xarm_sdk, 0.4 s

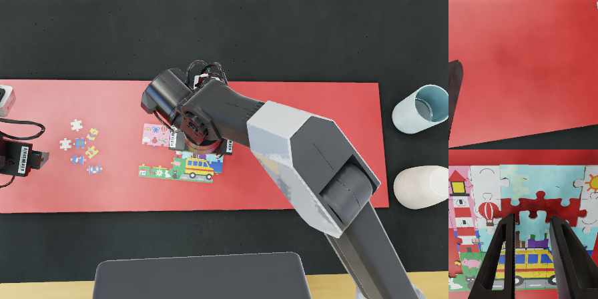R 321 -37 25, 6 -2 -100, -12 -99 1, 23. L 308 272 82, 27 -6 -96, -21 -98 1, 95. Camera 150 -3 852, 19 -9 -98, -4 -100 8
right.set_servo_cartesian([321.4, -37.1, 24.6, 179.3, -3.8, -6.9])
right.set_gripper_position(211)
left.set_servo_cartesian([308.0, 271.6, 82.3, 179.5, -15.8, -11.8])
left.set_gripper_position(850)

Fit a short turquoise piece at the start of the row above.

right.set_servo_cartesian([326.3, -29.8, 22.9, 180.0, -4.3, -7.0])
right.set_gripper_position(192)
left.set_servo_cartesian([307.9, 271.7, 82.2, 179.5, -15.9, -11.7])
